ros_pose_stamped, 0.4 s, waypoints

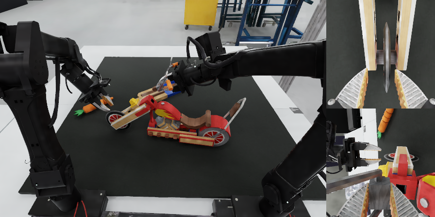R 311 20 233, 22 85 -47, -4 -47 -88, 19. L 321 244 129, -6 -57 -82, -99 12 -2, 28. Camera -195 -3 566, 75 4 -66, 4 -100 -1
right_pose: {position: {x: 0.3107, y: 0.0199, z: 0.2332}, orientation: {x: -0.854, y: 0.073, z: -0.088, w: 0.508}}
right_gripper: {position: 0.0191}
left_pose: {position: {x: 0.3215, y: 0.2442, z: 0.1290}, orientation: {x: 0.631, y: -0.716, z: 0.204, w: 0.219}}
left_gripper: {position: 0.0280}

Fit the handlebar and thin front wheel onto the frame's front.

right_pose: {position: {x: 0.2829, y: 0.0113, z: 0.2208}, orientation: {x: -0.902, y: 0.073, z: -0.069, w: 0.421}}
right_gripper: {position: 0.0000}
left_pose: {position: {x: 0.3150, y: 0.2538, z: 0.1303}, orientation: {x: 0.636, y: -0.719, z: 0.187, w: 0.210}}
